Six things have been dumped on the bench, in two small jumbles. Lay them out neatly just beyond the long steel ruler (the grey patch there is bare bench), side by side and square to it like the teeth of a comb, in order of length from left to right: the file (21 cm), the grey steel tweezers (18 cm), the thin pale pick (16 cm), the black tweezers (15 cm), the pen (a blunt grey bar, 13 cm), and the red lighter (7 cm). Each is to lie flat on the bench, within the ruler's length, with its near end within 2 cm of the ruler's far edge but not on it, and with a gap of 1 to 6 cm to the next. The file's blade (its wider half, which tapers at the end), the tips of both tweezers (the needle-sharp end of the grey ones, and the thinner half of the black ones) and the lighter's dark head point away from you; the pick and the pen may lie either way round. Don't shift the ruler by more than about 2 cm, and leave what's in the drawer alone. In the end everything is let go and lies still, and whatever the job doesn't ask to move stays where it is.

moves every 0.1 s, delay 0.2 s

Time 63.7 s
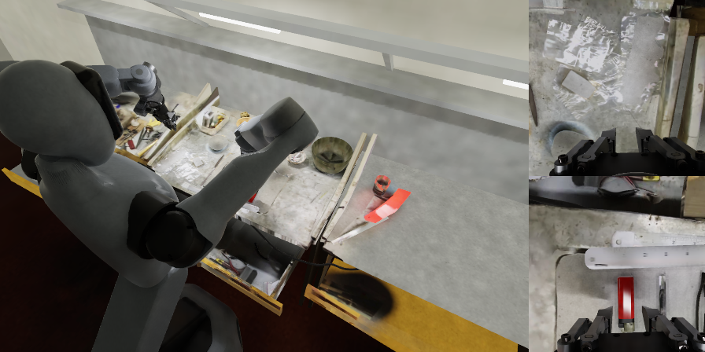C547 R487742454500600502408499539033e516609390 L403709510509595529407498537022e312623457

R486446521510499497500
R487451524512499495500
R487470520511499495500
R488483519510499496500e499499499
R491495511506499498500e503506501
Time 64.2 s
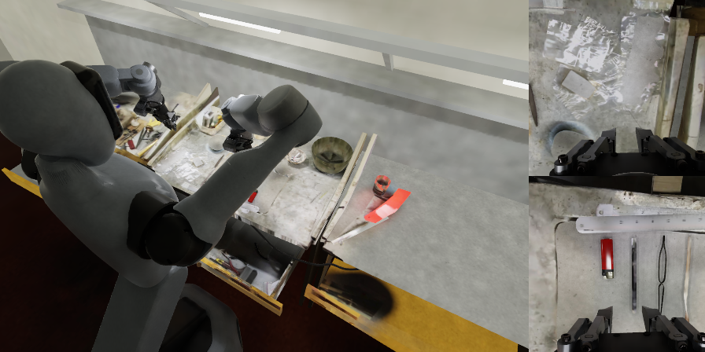C547 R483717464507598518408499539033e515597383 L403709510509595529407498537022e312623457

R493499506504500499500
R497501502
R497501499
hold
hold
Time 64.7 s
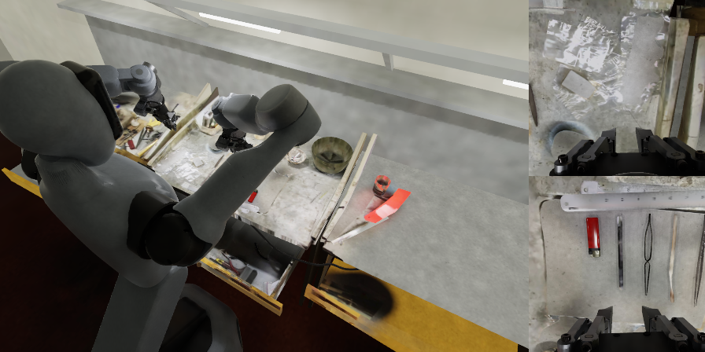C547 R480714469510596527408499539033e515597383 L403709510509595529407498537022e312623457

hold
hold
hold
hold
hold
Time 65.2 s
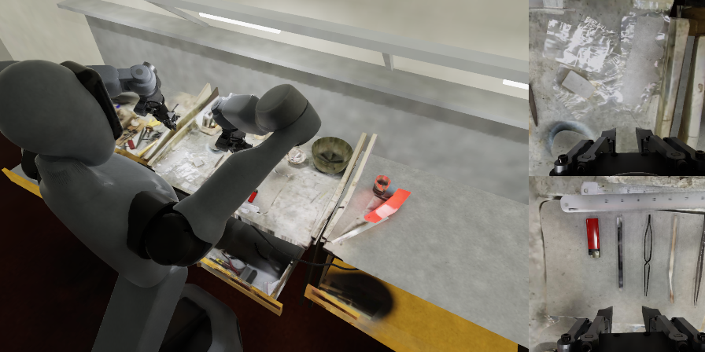C547 R480714469511596527408499539033e515597383 L403709510509595529407498537022e312623457

hold
hold
hold
hold
hold
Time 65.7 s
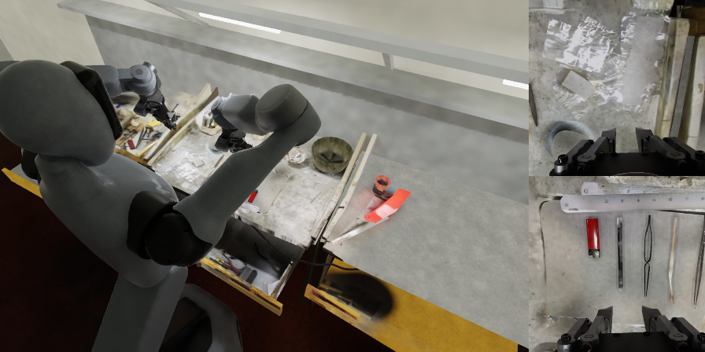C547 R480714469511596527408499539033e514597383 L403709510509595529407498537022e312623457

hold
